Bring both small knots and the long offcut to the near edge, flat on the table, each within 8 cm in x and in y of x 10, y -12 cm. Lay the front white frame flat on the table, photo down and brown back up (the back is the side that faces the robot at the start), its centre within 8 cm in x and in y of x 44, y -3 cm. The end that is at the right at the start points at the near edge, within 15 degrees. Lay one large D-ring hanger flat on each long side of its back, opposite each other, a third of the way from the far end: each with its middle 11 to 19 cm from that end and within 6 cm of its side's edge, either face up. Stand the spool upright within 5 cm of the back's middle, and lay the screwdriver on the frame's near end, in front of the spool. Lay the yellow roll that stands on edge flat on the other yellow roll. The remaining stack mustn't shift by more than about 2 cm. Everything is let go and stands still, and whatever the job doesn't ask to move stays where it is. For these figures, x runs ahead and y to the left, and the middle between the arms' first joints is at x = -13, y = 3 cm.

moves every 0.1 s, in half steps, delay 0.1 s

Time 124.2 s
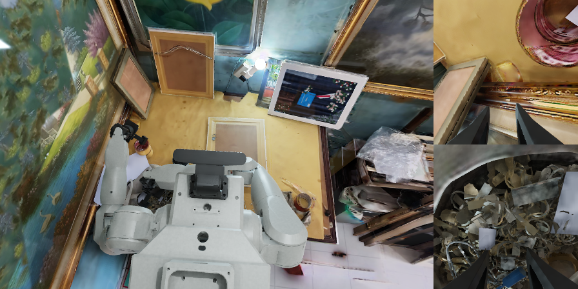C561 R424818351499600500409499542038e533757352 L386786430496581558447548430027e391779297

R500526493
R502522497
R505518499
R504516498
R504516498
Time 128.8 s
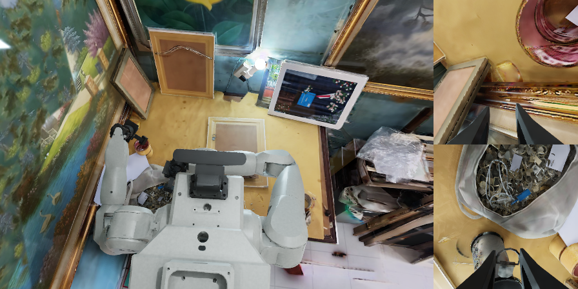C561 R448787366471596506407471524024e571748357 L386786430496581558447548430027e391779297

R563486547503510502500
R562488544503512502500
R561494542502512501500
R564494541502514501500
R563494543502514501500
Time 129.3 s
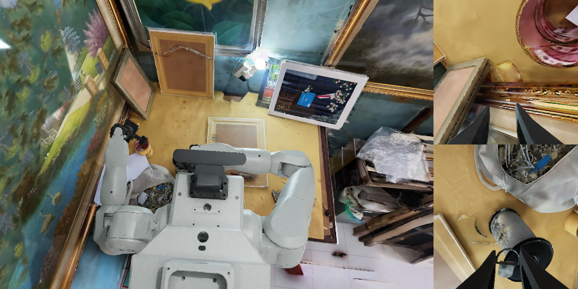C561 R463786376472595510410470532024e586744354 L386786430496581558447548430027e391779297

R564496541502514501500
R561496542500514500500
R562496540500514500500
R561498542500512500500
R563502543501512498500
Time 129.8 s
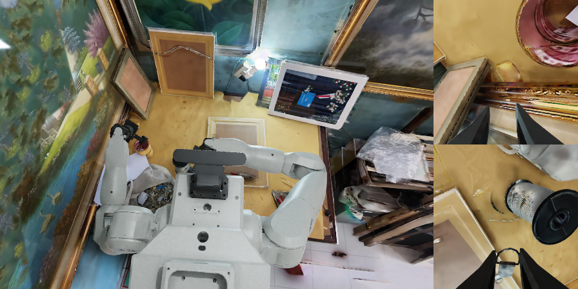C561 R478786385473595513414470542024e598741350 L386786430496581558447548430027e391779297

R564506541501510498500
R561510542501510498500e536498475
R563512543499508497500e532500475
R562520537498508496500
R560522536498506496500
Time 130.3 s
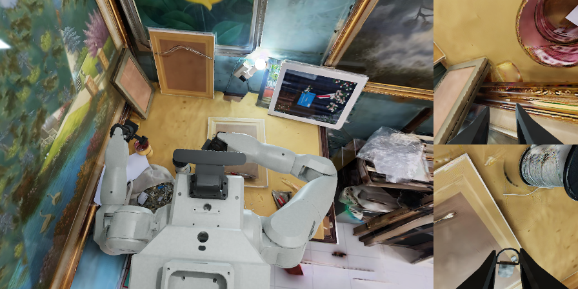C561 R493788395476596515417472548024e606739345 L386786430496581558447548430027e391779297

R560520536496506495500
R560520536498506496500
R561518539498506496500
R560516541498506496500
R560516541498506496500
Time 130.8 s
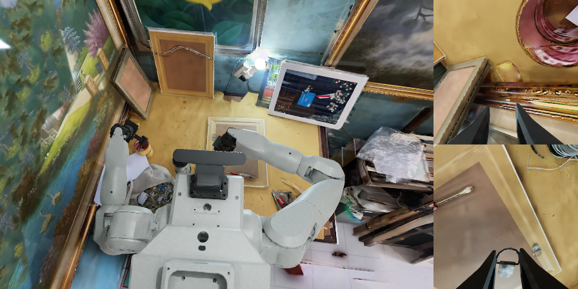C561 R508795403481597512418477553024e612738341 L386786430496581558447548430027e391779297

R558516539499506497500
R560516541499506497500
R561516542498506496500
R560516541498506496500
R558516539498506496500e506504490
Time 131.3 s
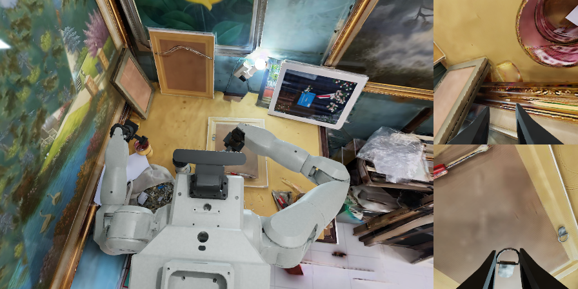C561 R522801411485598509420482558024e615736339 L386786430496581558447548430027e391779297

R558514539498506496500e506504490
R558518539498506496500
R561524534498506496506
R560520536498506496506
R560518536498506496500
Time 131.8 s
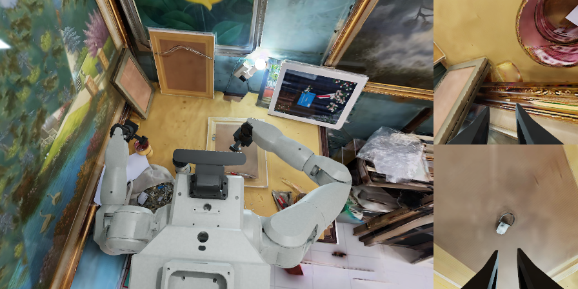C561 R536805421488599508423486562017e616736338 L386786430496581558447548430027e391779297

R500500500500500500506
R500500500500500500500
R498496503500498500506
R507500509500502500506
R501496505
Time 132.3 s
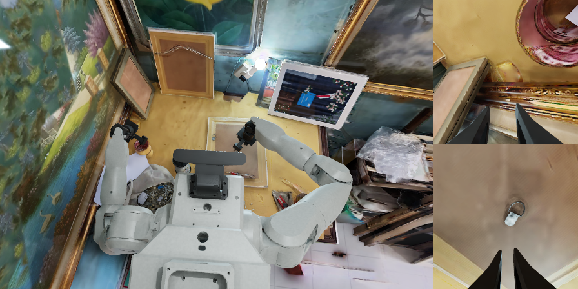C561 R539807422489599507424487563010e617736337 L386786430496581558447548430027e391779297

R500496504503500499506
R500496504
R500494504502498501506
R499496502500500500506
hold
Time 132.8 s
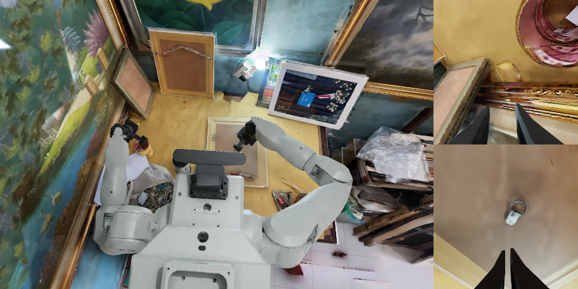C561 R539807422489599507424487563003e617736337 L386786430496581558447548430027e391779297

R499498502500500500506
hold
R500500500500500500506
hold
hold
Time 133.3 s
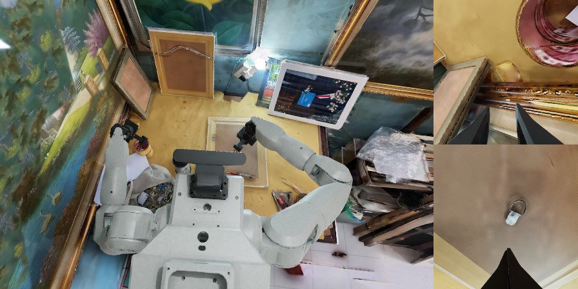C561 R539807422489599507424487563000e616737338 L386786430496581558447548430027e391779297

hold
R493510500499514497540
R484520500496526495540
R474528496494530494534
R468530495494530494513
R480520495495518497500
R483518497495516497500
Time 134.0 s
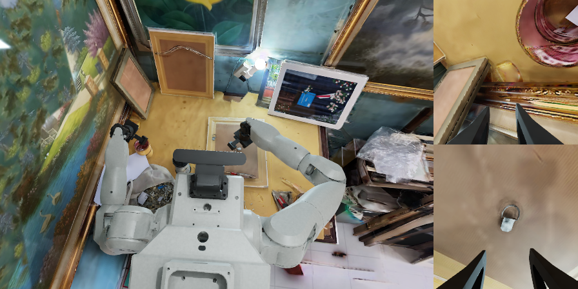C561 R535811423494600506439492579044e611740340 L386786430496581558447548430027e391779297

R487518499496520495500
R489520498496522495500
R484514495498510499500
R489512496498508499500
R492512498497512498500
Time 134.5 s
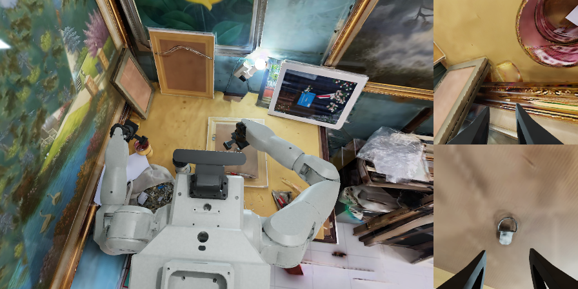C561 R533815422498600504450495586044e607742341 L386786430496581558447548430027e391779297

R489514498497516498500
R485514498497516498500
R486512496497512498500
R492508498
R497504498
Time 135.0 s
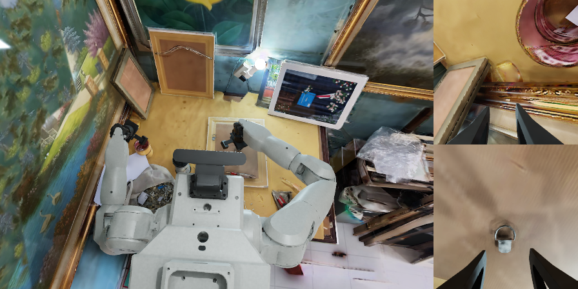C561 R531817422500600502459498591044e605744342 L386786430496581558447548430027e391779297

hold
hold
hold
hold
hold
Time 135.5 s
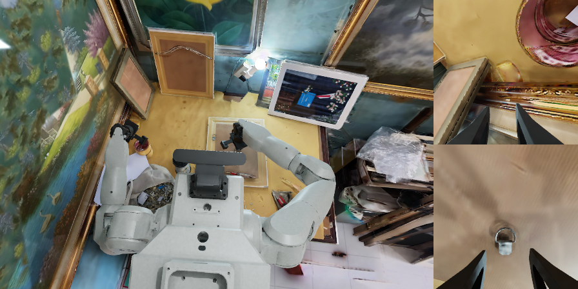C561 R531817422500600502460498591044e604745342 L386786430496581558447548430027e391779297

hold
R499508495
R499518490
R500520488497502501500
R500522493
R501522498
R498520499
R497522498
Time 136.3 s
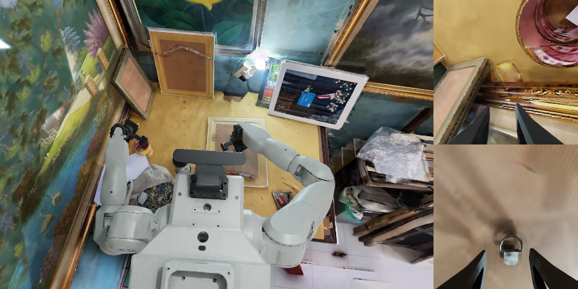C561 R532822421500600500461500592044e603746341 L386786430496581558447548430027e391779297

R498524499
R498522499
R497516498
R497514498
R497514498502498501495
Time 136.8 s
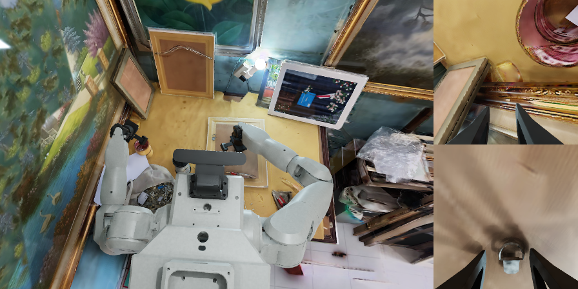C561 R532824421500600500462500593044e603747341 L386786430496581558447548430027e391779297

R497514498502498501495
R497512498502498501492
R496512500503498502495
R495512501
R495512501
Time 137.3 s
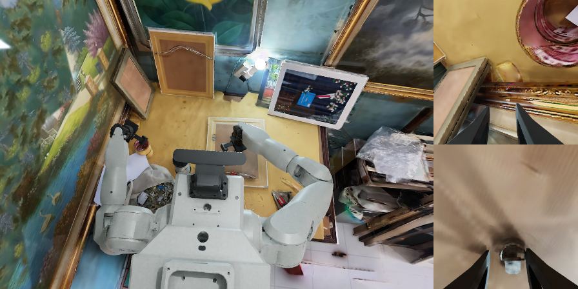C561 R532824420501600499462502593037e603747341 L386786430496581558447548430027e391779297

R495512501503498502495
R495512501504498500495
R495512501504498500492
R495512501503498502492
R496512502503498502492
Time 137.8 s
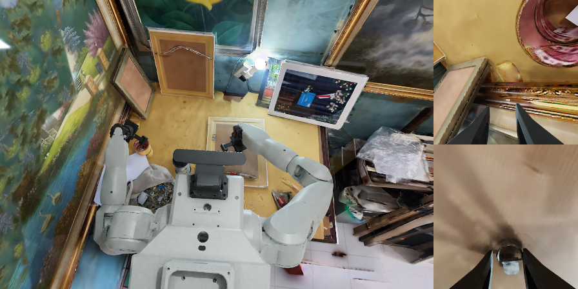C561 R532824420501600498462502592026e603747341 L386786430496581558447548430027e391779297

R495512501504498500492
R496510500504498500492
R497510501504498500495
R497510501503498502506
R497510501
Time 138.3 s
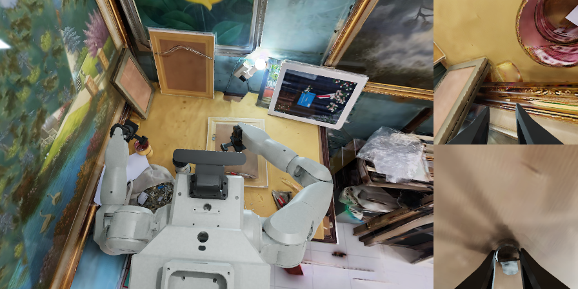C561 R532824420501600499462501592025e603747341 L386786430496581558447548430027e391779297

R497510501
R497510501
R497508501
R500500500500500500500
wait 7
R510468506
R519434511502496501500
R540444522502492501500
R561466539504490500500
R570488542503492499500
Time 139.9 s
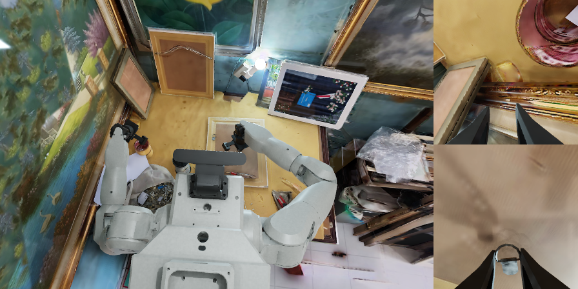C561 R537817423500600500456499590025e606744341 L386786430496581558447548430027e391779297

R569498532500492500500
R564498534500492500500
R562496533500490500500
R562496533502490501500
R563490535503490499500
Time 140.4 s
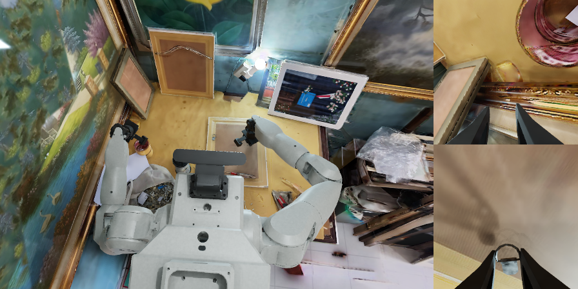C561 R552819430500600501448499585025e610741341 L386786430496581558447548430027e391779297

R542492523
R536492522502496501500
R533494522502494501500
R537496520500494500500
R527494516
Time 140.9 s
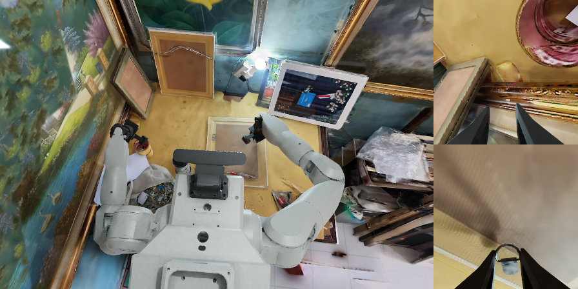C561 R561819435499600501444498583025e611739341 L386786430496581558447548430027e391779297

R516500512
R513508510502498501500
R510510506
R510510503
R507508504
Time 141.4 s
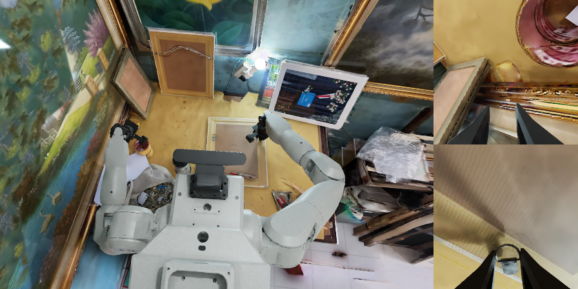C561 R565821438498600503443497582025e611738341 L386786430496581558447548430027e391779297

R504508505500496500500
R502506504
R501504503498498499514
R499502502498500499513
R497500501501500498509e495510497
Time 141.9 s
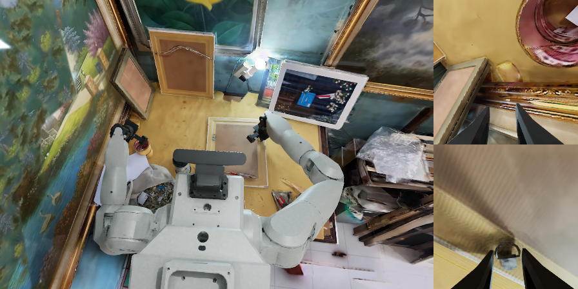C561 R566823439498600502443497582036e610739342 L386786430496581558447548430027e391779297

R496498500e498508496
R498500496
R499500495
hold
hold
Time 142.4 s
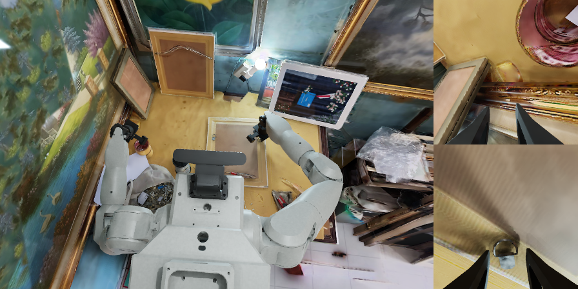C561 R566823439499600504442496582037e610739341 L386786430496581558447548430027e391779297

hold
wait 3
R497454498498506511500
R491406495498514522500
R482408487500520528540
R481436477500520523540
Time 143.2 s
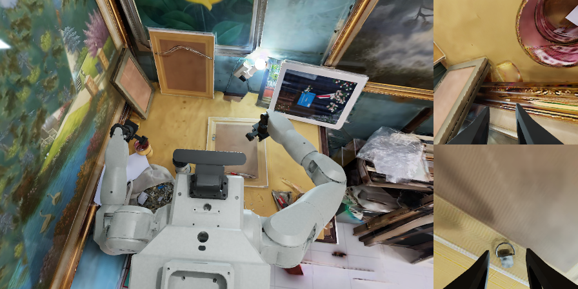C561 R562810437486599502449491585051e614739338 L386786430496581558447548430027e391779297

R461474460498516522539
R448500447497514521520
R442510442496514523508
R445504444496516523500
R451498450498516522500
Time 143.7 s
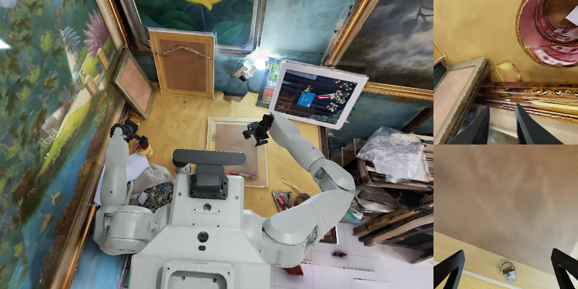C561 R549806426467594503464484592089e620740330 L386786430496581558447548430027e391779297

R455496454499516521500
R450496451497516521500e508528456
R447500449496516523500e504532454
R443504447497516524500
R447506445497514521500
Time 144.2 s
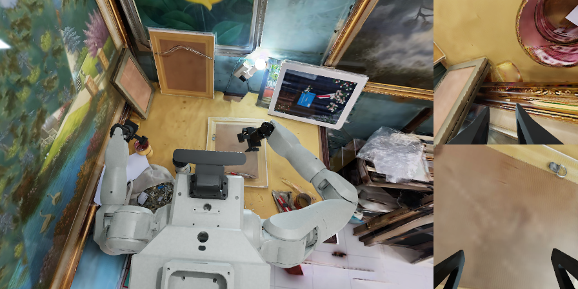C561 R536803417449585510482478596089e622746320 L386786430496581558447548430027e391779297

R449502446497514521500
R448498450497516521500
R448496450497516521500
R448500447496514523500
R446500446496514523500
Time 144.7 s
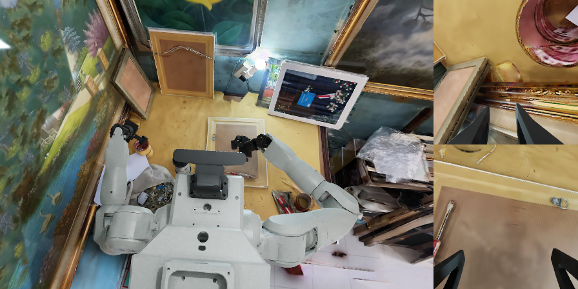C561 R523801406436575515497478597089e623751311 L386786430496581558447548430027e391779297

R448502447497516521500
R445498448497516521500
R445498448496514523500
R442498449496514523500
R440498448496514523500e476542443
